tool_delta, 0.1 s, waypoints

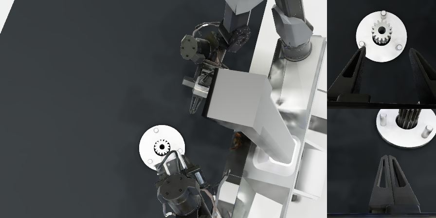R 84 830 141, -30 48 -83, -94 0 34, 0. L 22 751 -7, -25 76 60, 92 0 38, 53. Camera 905, 0 99 17, 100 0 0

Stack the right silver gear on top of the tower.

R502501499499501499500 L499500500500499500501
